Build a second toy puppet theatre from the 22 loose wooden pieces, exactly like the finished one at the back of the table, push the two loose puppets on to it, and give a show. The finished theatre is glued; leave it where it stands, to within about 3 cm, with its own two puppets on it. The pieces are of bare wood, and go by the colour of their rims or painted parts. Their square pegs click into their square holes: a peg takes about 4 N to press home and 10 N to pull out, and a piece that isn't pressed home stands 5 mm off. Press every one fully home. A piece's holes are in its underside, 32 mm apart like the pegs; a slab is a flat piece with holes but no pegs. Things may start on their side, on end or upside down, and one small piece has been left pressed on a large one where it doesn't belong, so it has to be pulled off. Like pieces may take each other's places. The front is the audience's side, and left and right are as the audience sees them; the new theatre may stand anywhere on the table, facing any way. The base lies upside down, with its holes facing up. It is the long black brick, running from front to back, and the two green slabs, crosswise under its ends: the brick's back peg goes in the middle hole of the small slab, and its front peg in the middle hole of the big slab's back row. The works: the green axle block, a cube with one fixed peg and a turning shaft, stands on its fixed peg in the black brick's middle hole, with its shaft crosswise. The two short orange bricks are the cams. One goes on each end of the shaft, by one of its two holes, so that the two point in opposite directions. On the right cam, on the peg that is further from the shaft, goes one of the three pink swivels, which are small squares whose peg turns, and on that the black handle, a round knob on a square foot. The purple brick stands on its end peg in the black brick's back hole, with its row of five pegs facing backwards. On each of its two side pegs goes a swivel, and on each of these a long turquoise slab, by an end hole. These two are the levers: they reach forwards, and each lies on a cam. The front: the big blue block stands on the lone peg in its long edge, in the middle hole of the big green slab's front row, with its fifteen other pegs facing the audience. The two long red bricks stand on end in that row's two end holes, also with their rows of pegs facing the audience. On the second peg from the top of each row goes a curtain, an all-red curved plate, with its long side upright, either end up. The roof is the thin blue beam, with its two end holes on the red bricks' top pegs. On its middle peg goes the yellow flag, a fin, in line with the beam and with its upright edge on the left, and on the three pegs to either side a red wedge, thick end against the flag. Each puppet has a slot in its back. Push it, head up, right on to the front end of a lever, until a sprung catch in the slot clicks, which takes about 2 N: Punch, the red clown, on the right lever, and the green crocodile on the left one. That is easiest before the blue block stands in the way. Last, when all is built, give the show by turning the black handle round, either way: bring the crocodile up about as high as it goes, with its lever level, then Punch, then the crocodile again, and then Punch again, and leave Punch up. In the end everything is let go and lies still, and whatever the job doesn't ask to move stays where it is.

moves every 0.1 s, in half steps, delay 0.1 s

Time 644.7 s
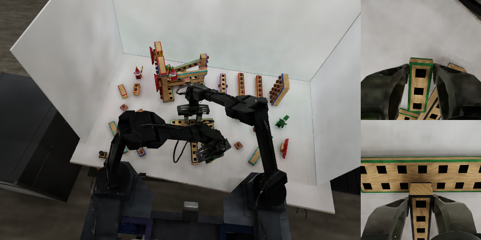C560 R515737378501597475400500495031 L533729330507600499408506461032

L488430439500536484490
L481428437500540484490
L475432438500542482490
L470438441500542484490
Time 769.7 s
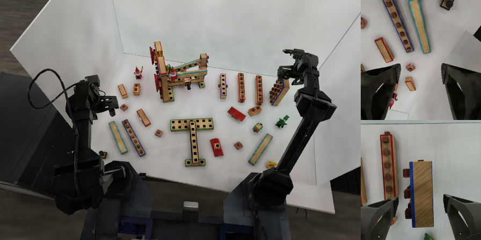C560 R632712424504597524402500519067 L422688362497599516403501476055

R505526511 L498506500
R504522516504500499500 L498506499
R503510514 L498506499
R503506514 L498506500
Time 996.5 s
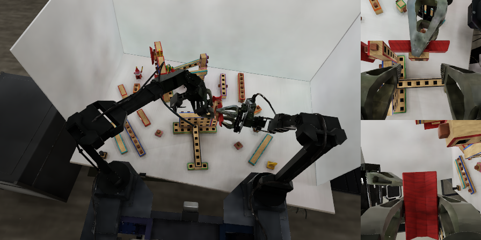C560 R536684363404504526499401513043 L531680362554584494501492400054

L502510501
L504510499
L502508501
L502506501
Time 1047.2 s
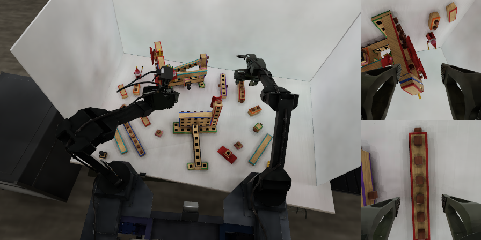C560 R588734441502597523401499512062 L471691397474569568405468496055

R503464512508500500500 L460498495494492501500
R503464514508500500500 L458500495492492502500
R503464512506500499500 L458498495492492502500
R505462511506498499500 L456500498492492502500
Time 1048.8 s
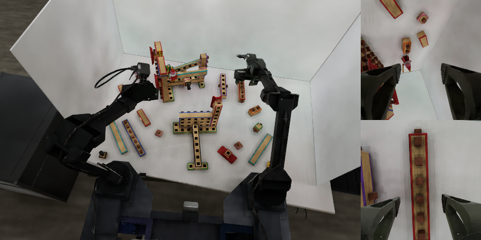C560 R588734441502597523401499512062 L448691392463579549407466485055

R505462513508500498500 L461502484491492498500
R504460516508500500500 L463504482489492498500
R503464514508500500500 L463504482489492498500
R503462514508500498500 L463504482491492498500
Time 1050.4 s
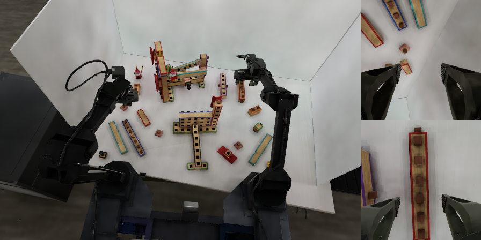C560 R588734441502597523401499512062 L430691379467591525406472479055

R503462514508498500500 L475502471493494489500
R501464514508500500500 L477502471493494489500
R505460513508500498500 L479502472493494489500
R505464511508500498500 L482504477494496491500
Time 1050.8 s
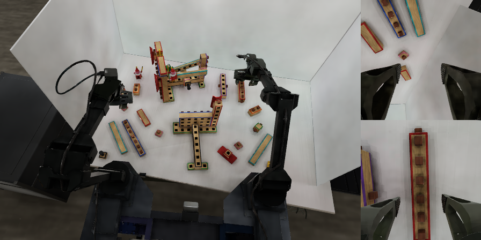C560 R588734441502597523401499512062 L426690374473594521405478477055

R505464511506500499500 L486504476493496489500
R503464512506500501500 L489500480495498489500
R503462512506500501500 L489500480497498488500
R503464514508500498500 L489502480497496488500
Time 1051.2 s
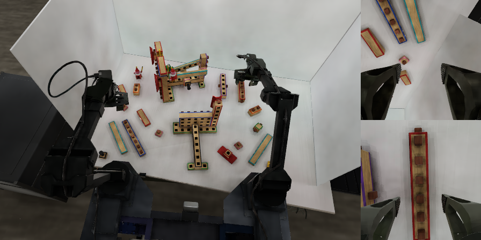C560 R588734441502597523401499512062 L424690371479596517404483477055

R504462516508498498500 L492500483500498490500
R503464514508500500500 L492500485498498490500
R503464514508500500500 L492502485498498492500
R505464513508500498500 L492506485496498493500
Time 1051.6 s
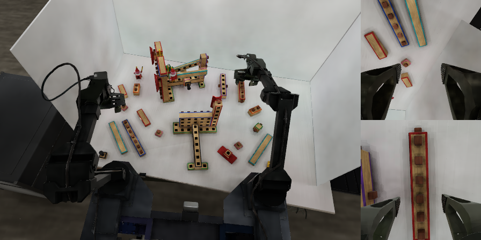C560 R588734441502597523401499512062 L424689368485597516403489476055

R505462513508500498500 L491504488499498494500
R507464513508500498500 L493504487499498494500
R503460514508500500500 L493504489
R505462513506500501500 L496502491499500494500
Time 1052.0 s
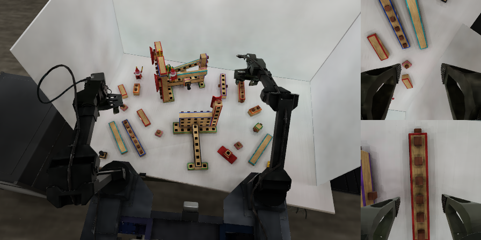C560 R588734441502597523401499512062 L423689366488598516403492476055

R503464512506500501500 L496504491498500492500
R503462514508500500500 L495502489500500492500
R503462514508500498500 L496502491502500491500
R505464513508500498500 L496502491500500492500
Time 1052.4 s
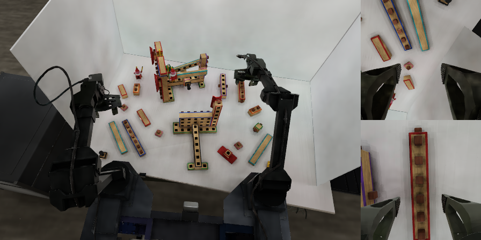C560 R588734441502597523401499512062 L423688364492598516403496476055

R501464512508500500500 L495502489500498492500
R503464514508500500500 L495502489500498492500
R501462512508500500500 L496504491
R503464512506500499500 L497504497
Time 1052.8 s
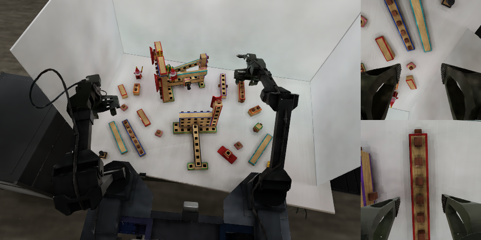C560 R588734442502597524401499512062 L423688362497598517403501476055

R507462511506500499500 L500506498
R501462512508498498500 L498506500
R505462513508500500500 L496504501
R501464512506498501500 L498506500
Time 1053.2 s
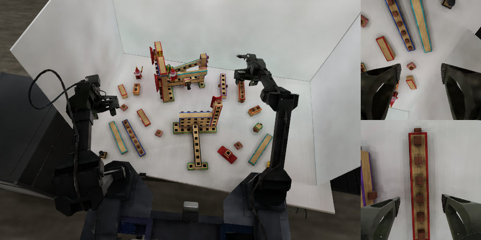C560 R588734441502597523401499512062 L423687362498599517403502476055

R502466510506498499500 L496506501
R505464511508500498500 L496506501
R503462514508500500500 L498506500
R505464511506500501500 L498506499
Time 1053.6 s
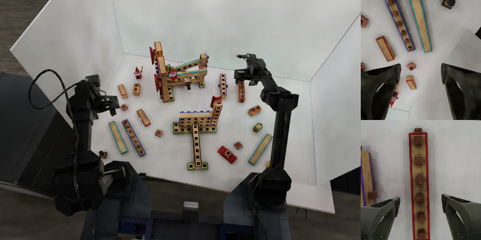C560 R588734441502597523401499512062 L423687362498599517403502476055

R505466511506500499500 L496506499
R505464511506500499500 L498506500
R505464513508500498500 L496506501
R503464514508500500500 L494506501
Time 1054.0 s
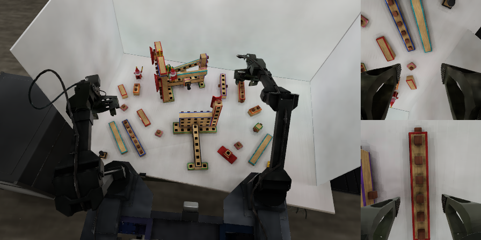C560 R588734441502597523401499512062 L423687362498599517403502476055

R503462514508500500500 L496504501
R503464512506500501500 L496506501
R503464514508500500500 L496506501
R503464512508500498500 L496506501
R505462513508500498500 L498508500
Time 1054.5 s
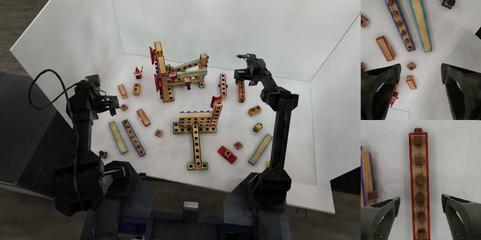C560 R588734441502597523401499512062 L423687362498599517403502476055

R503462512506500499500 L496506501
R505464511506500501500 L496506501
R503460514508500500500 L498506500
R505464513508500500500 L499502502
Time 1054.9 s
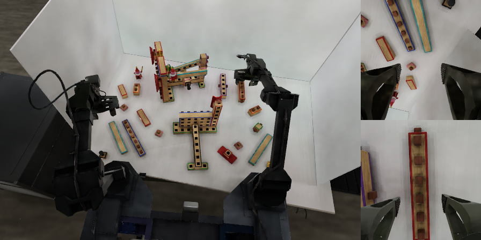C560 R588734441502597523401499512062 L423688362498599517403502476055

R505464513508500498500 L498504499
R505466511506500499500 L498506499
R503462514508498500500 L498504500
R505464511506498501500
R503462514508500500500
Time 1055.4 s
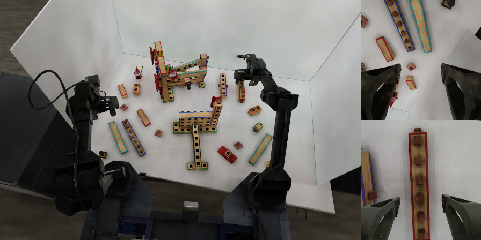C560 R588734441502597523401499512062 L423688362498599517403502476055

R505464511508500500500 L498504500
R506460515508500498500
R505462513508500498500
R503464512506500499500
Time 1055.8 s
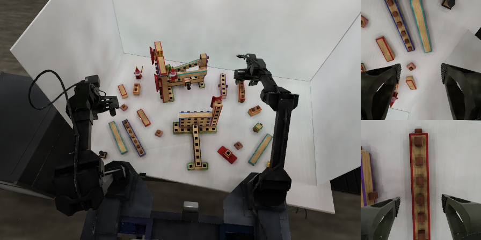C560 R588734441502597523401499512062 L423688362498599517403502476055

R503462514508500500500
R507464513506500501500
R505464513508500500500
R501468520508498498500
R502476526510496498500
R501488529510496498500
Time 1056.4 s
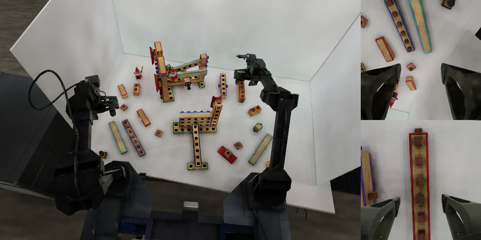C560 R588735442502597523401499512062 L422688362498599517403502476055

R502492528510496498500
R502490524508498500500
R502484524508498500500
R504480526508498500500
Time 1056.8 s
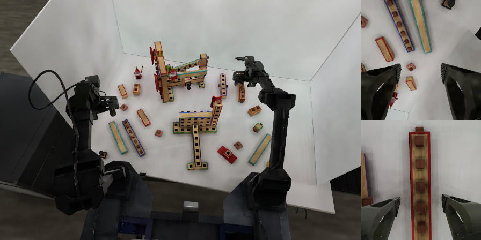C560 R588740443502597523401499511062 L422688362498599517403502476055

R505480523508500500500
R505478523508500500500
R505476523510500498500
R507476523510500498500
